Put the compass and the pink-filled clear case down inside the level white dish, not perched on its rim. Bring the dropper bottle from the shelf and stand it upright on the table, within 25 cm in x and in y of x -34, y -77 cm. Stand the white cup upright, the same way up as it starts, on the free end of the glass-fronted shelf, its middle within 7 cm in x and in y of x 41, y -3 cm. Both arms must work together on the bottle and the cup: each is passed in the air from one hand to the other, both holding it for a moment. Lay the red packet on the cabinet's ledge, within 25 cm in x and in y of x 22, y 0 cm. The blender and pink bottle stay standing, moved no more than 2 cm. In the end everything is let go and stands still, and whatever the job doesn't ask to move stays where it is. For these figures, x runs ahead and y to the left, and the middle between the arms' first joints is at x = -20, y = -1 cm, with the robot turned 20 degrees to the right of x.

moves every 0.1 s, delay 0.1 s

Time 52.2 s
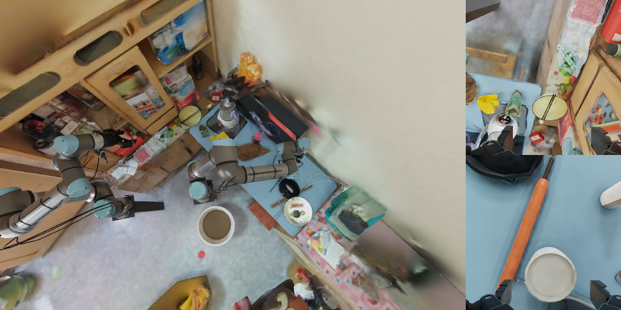C574 R607824339502600503406501533088 L360733343530584545417500556087

hold
R500510500
R499519501499500499500
R499524501
R499527501
R499524500
R499521500
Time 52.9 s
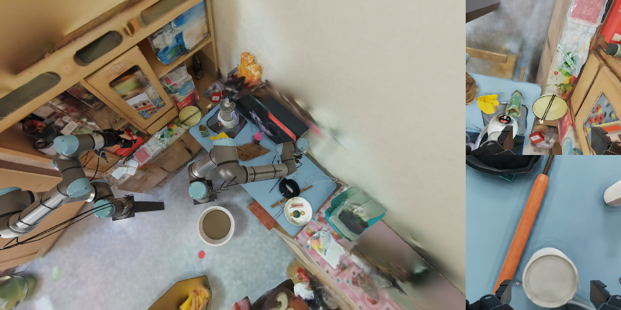C574 R607828339503600503406502533088 L360733343530584545417500556087

R499518499
R499517499
R500516499
R500516499
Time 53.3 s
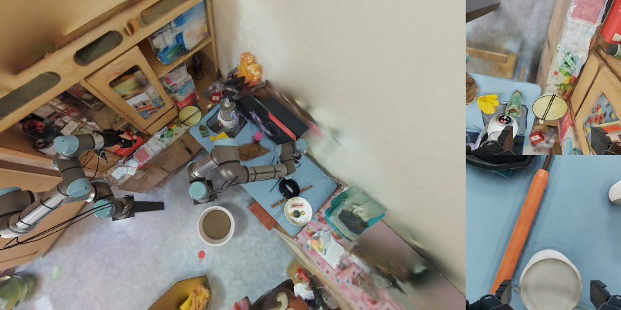C574 R607833339503600503406502533088 L360733343530584545417500556087

R500512499
R500509499
R499505499500500500460
R499503499500500500460
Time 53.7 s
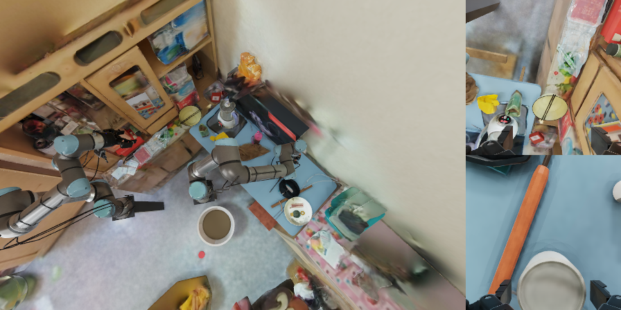C574 R607836339503600503406502533088 L360733343530584545417500556087

R499501499500500500460
hold
R500500500500500500460
R500500500500500500460
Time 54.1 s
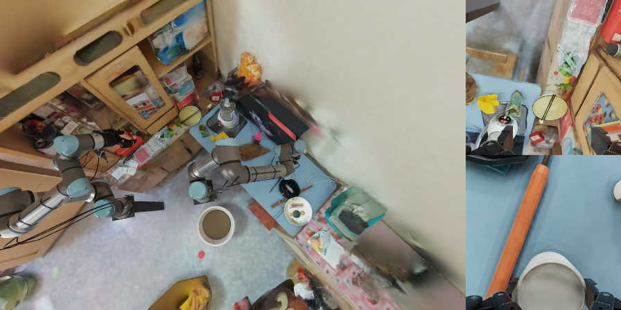C574 R607836339503600503406502533072 L360733343530584545417500556087

R500500500500500500460
R500483499500500500460
R500466499
R495442500
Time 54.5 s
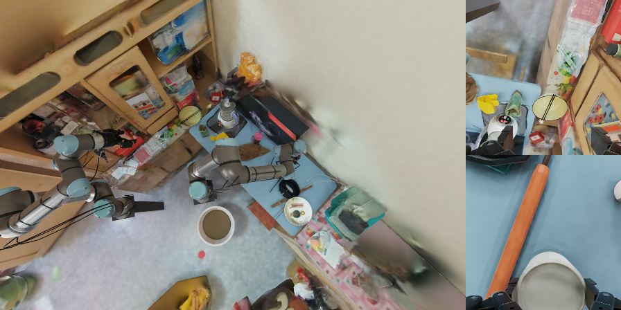C574 R607836339503600503406502533072 L360733343530584545417500556087

R492421502
R473417506
R454417511
R430432517499500500490
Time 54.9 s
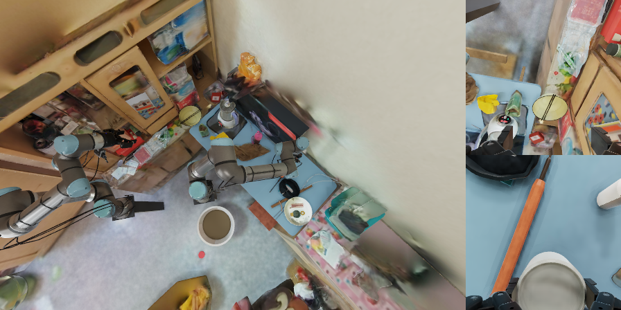C574 R604821340503600503406502533072 L360733343530584545417500556087

R411446521
R398460524
R390469525
R386474526499500501490
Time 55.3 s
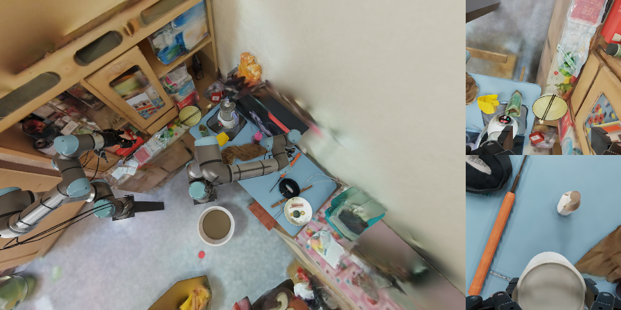C574 R585807344503600502406502533072 L360733343530584545417500556087

R384477526
R383478526
R383479526
R383479526
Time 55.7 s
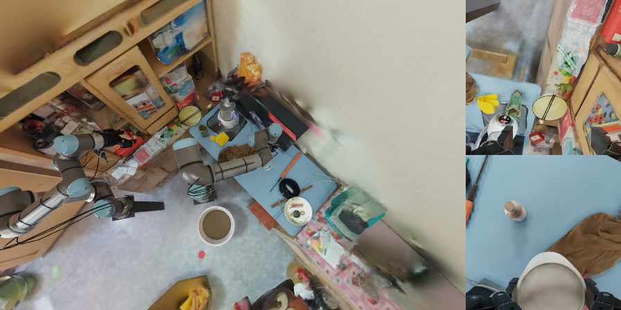C574 R558801351502600501406501533072 L360733343530584545417500556087

R383479526
R383479525500500501490
R383479524
R383479523
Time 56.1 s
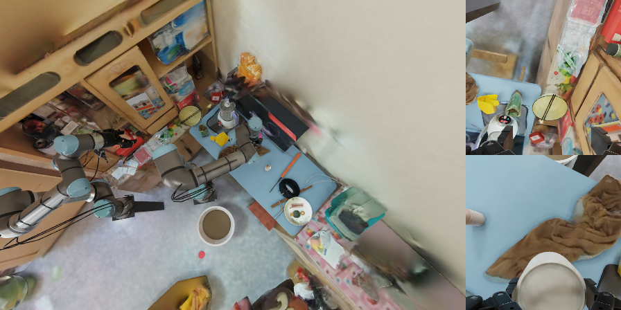C574 R530797357501600501405501533072 L360733343530584545417500556087

R383478522
R383478520499500501490 L505515503506497497500
R383477518 L510530505512494494500
R383477516 L518552509521489490500
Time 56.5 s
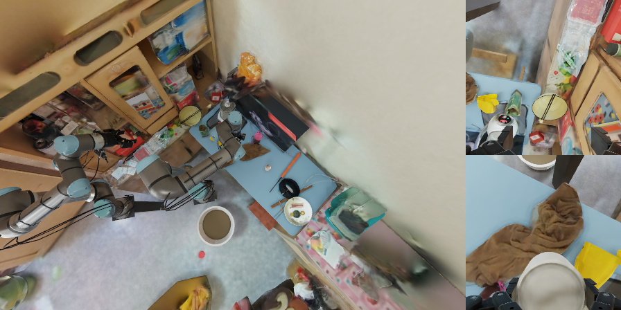C574 R502792363501600501405500533072 L360734343531583546417500555087

R383477514 L523568511527486487500
R383476511 L526579513531484484500
R383476510 L527586513533483483500
R384475507 L524580511532484483500
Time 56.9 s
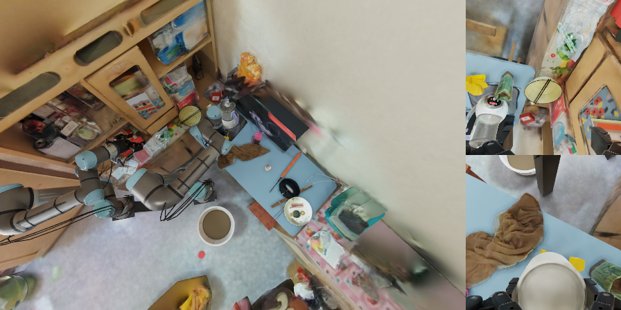C574 R474787367500600500405500533072 L366749347532569565411497546087

R384474506 L521574509529485485500
R384474504 L513553505521489489500
R384473502 L507534502513493493500
R385473500 L502519501507496496500
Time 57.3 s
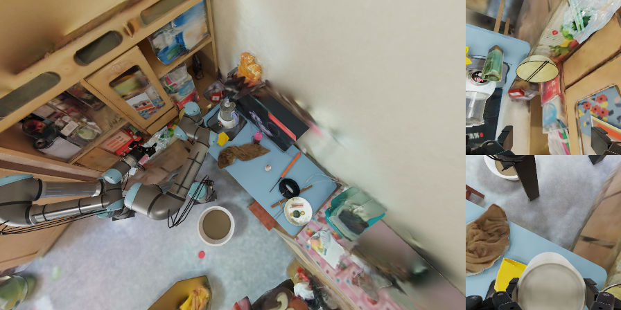C574 R446781369500600500405500533072 L372767349530547583406499534087

R385473499 L500509500504498498500
R385473497 L500505500
R385473495 L500502500
R386473493
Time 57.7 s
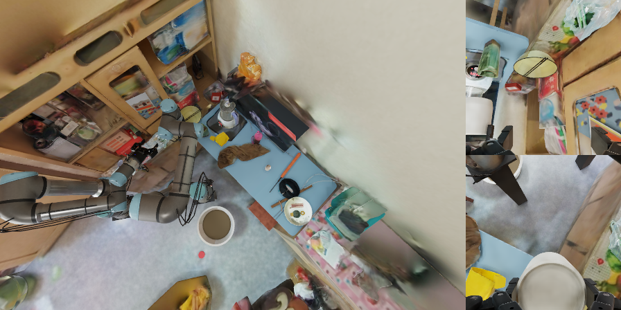C574 R418775369500600500405500533072 L372770350529542586405500532087

R386472492
R397475492 L504500510
R408477493 L507501520
R434483494 L510501530
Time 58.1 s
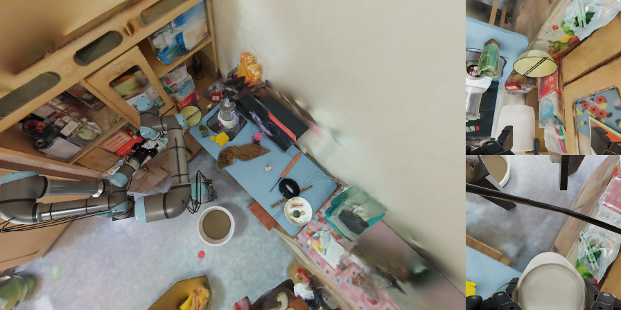C574 R391769368500600500405500533072 L372770350529542586405500532087

R457488496 L513501536
R476493497 L514501540
R488495498 L515501542
R495497499 L515501542
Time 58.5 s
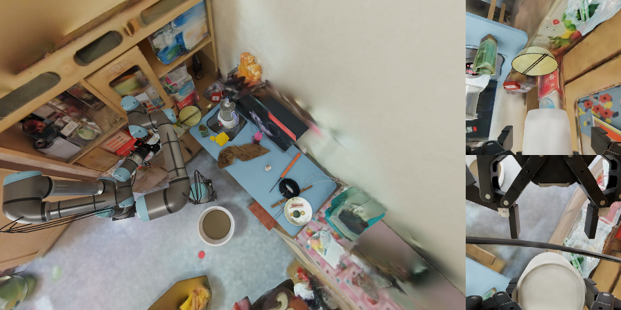C574 R379767367500600500405500533072 L375771358529542586405499532087

R498497499 L514501542
R499498499 L511500532
L507500522
L504499513499500500460
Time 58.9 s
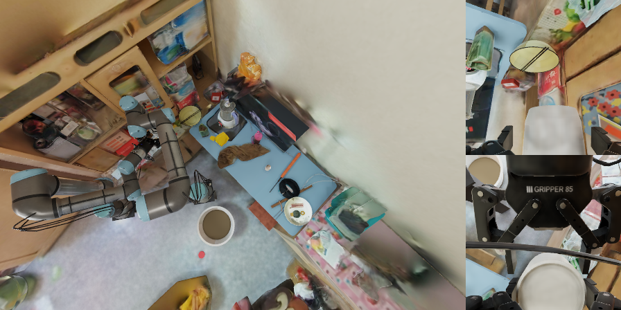C574 R378766367500600500405500533072 L378772367529542586405499532087

L502498507499500500460
L501498504499500500460
L500498502
L500498501500500500460
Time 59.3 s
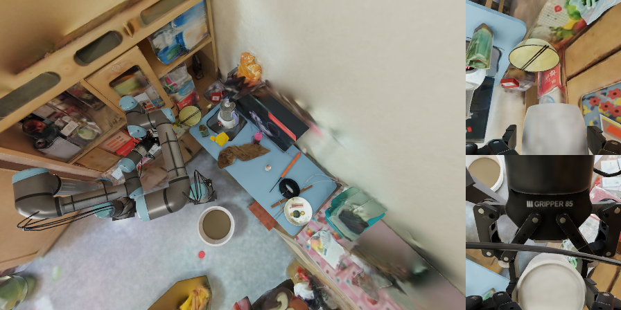C574 R378766367501600500406501533072 L379772369528542586405500532075

L501499500500501500460
L501499500500500499460
L501499500500500499460
hold
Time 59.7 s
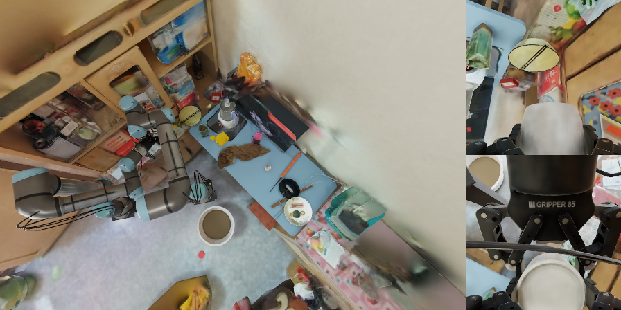C574 R378766367501600500406501533072 L379772370529543586405499532069

hold
R499500500499500501515
R499500500499500501515
R499488500499500501515
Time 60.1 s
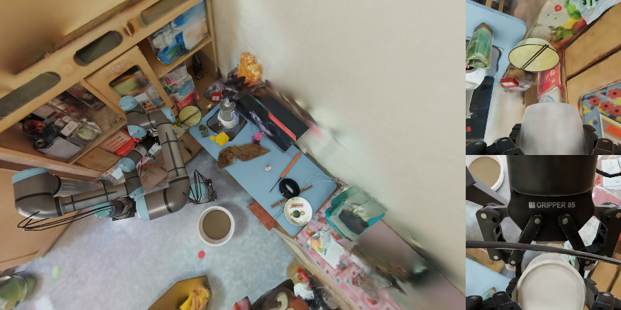C574 R378766367501600500406501533072 L379772370529542586405500532069

R499475500499500501515
R506461501500500501514 L484497498500492500490
R514450502 L467494496500484500490
R534452505 L450490495500476500490
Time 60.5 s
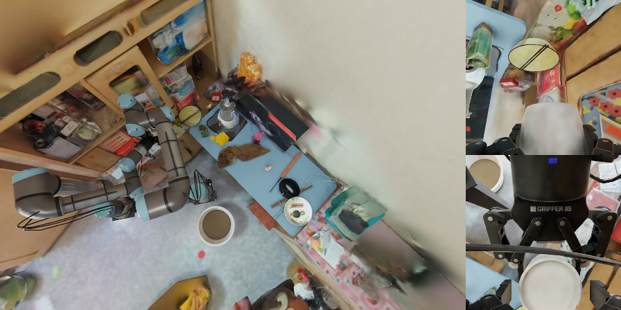C574 R378761367500600500405500533087 L378771370527543586405500530069

R550458507 L439488493500470500490
R556467507 L433487493501467500490
R556475507 L429486492501465500490
R542484505 L428485492502465500490
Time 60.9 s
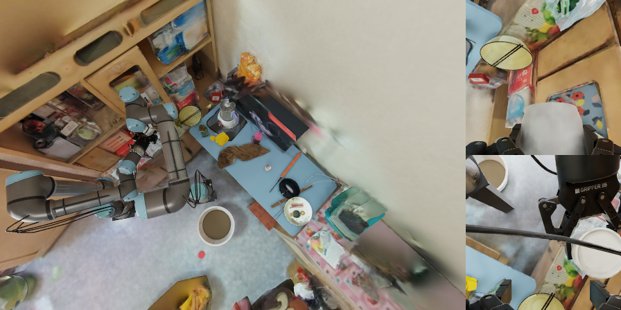C574 R388750368500600500405500533087 L365769369506543590400500507069

R527491503 L428484492502465500490
R515495502 L428483492502465500490
R508498501 L427483491502465500490
R504499501 L426483491501464500490
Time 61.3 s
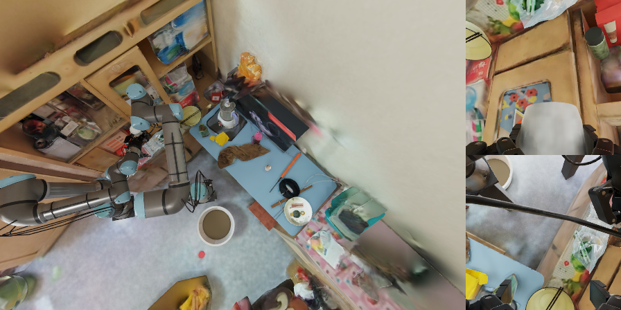C574 R396747369499600500405500533087 L348767367480543588403500477069

R502500501 L425483491501464500490
L422484495501464500490
L418485498501464500490
L422494513501472500490
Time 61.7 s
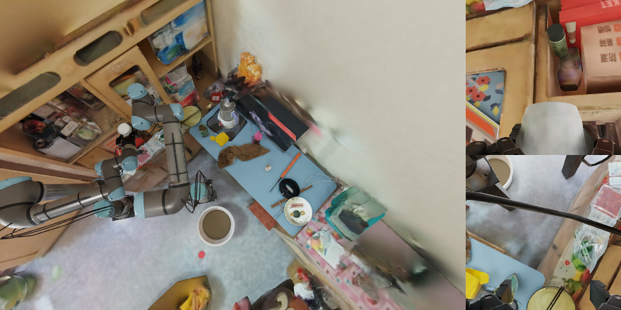C574 R397747369499600500405500533087 L330763365455543578414500450069

L427501526501479500490
L436506537501487500490
L443509543501493500490
L450509543500497501490
